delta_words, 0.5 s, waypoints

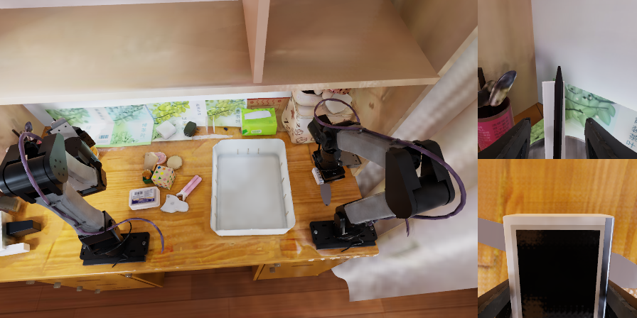R 299 803 414, 20 98 4, 22 -1 -97, 57. L -567 695 511, -69 2 72, 72 -1 69, 39. Camera 858, 0 86 51, 100 0 0

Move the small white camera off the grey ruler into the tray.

R left 104 up 75 away 7 tipaway 2 ccw 19 tipleft 1 close 3 L left 1 down 3 tipnear 1 open 1
